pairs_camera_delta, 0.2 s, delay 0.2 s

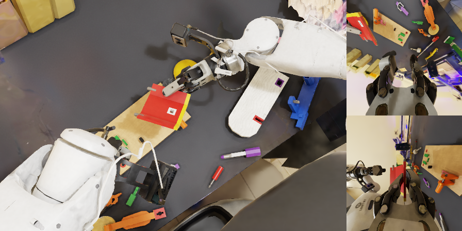R -16 -53 876, -88 47 5, 10 10 99, 6. L -119 94 725, 3 9 100, -38 92 -7, 34. Camera 1001, 0 -27 -96

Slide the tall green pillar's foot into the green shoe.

R: position x=+19 y=-9 z=+1 rotation rx=+6.9 ry=+5.8 rz=-0.1 grip=-6 | L: position x=-32 y=+42 z=-4 rotation rx=-2.2 ry=-0.2 rz=+2.6 grip=+1
